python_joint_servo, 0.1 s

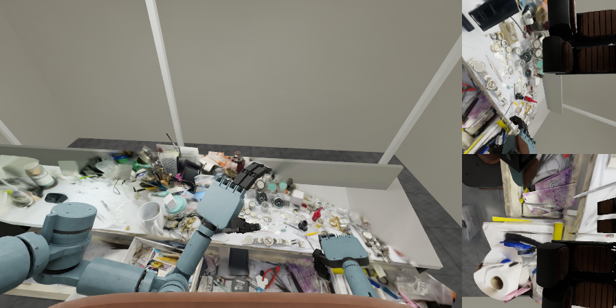R joints 100 -68 17 96 -49 -79 -104, 322 -333 47, -39 -16 -91, -79 57 24, 102, tips -76 -56 119, -105 -172 114, -81 -184 110, -14 -81 61, 5 -92 52. L joints -138 -101 17 74 76 -75 50, 396 -64 284, 25 -56 -79, 90 -18 41, 146, tips -81 47 121, -117 209 88, -92 222 83, -12 83 62, 8 92 53. Torso joints 299. Base. Camera 57 0 750, 78 1 -63, 1 -100 -1
right.servo_j([1.750, -1.187, 0.290, 1.669, -0.863, -1.383, -1.819])
right.gripper.move(0.102)
right.move_thumb(-0.076, -0.056, 0.119)
right.move_index(-0.105, -0.172, 0.114)
right.move_middle(-0.081, -0.184, 0.110)
right.move_ring(-0.014, -0.081, 0.061)
right.move_little(0.005, -0.092, 0.052)
left.servo_j([-2.411, -1.758, 0.300, 1.294, 1.321, -1.318, 0.868])
left.gripper.move(0.146)
left.move_thumb(-0.081, 0.047, 0.121)
left.move_index(-0.117, 0.209, 0.088)
left.move_middle(-0.092, 0.222, 0.083)
left.move_ring(-0.012, 0.083, 0.062)
left.move_little(0.008, 0.092, 0.053)
torso.move(0.299)
base.move(0.000, 0.000, 0.000)

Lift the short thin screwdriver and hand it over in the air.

right.servo_j([1.750, -1.140, 0.290, 1.670, -0.882, -1.294, -1.750])
right.move_ring(-0.014, -0.081, 0.062)
right.move_little(0.005, -0.092, 0.053)
left.gripper.move(0.147)
left.move_index(-0.118, 0.209, 0.088)
left.move_ring(-0.012, 0.082, 0.061)
